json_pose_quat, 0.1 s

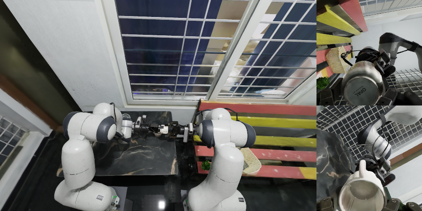R 458 -79 176, -1 100 0, 50 1 87, 72. L 461 -62 175, 1 -100 1, -15 0 99, 70. Camera -47 -20 1081, 64 0 -77, 4 -100 3
{"right": {"position": [0.458, -0.079, 0.176], "rotation": [0.187, -0.180, -0.684, -0.682], "gripper": 0.072}, "left": {"position": [0.461, -0.062, 0.175], "rotation": [0.707, 0.703, -0.048, 0.056], "gripper": 0.070}}

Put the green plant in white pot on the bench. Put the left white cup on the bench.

{"right": {"gripper": 0.031}, "left": {"gripper": 0.088}}
